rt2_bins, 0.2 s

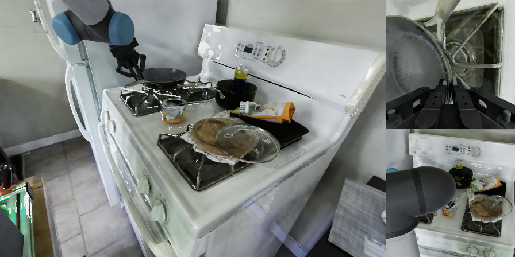R 501 387 96, 39 -4 -92, -92 7 -39, 5. Camera 256 -346 350, 49 68 -54, 83 -55 5

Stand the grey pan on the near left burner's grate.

0 116 126 127 127 128 128 255
